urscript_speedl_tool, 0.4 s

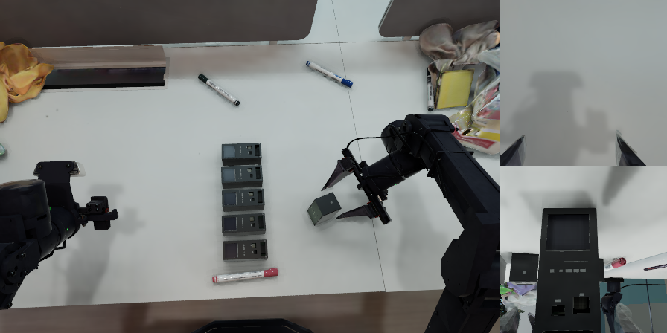R 184 675 192, -71 64 -30, 38 -1 -92, 63. L -312 614 171, -1 82 57, 100 -1 3, 60. Camera 756, 1 93 38, 100 -1 0

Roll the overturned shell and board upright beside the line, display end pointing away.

speedl(in_tool([0.000, 0.003, 0.001, 0.00, -0.01, -0.01]), a=5) # right
rq_move(255) # right
speedl(in_tool([0.000, 0.000, 0.000, 0.00, 0.00, 0.00]), a=5) # left
rq_move(78) # left
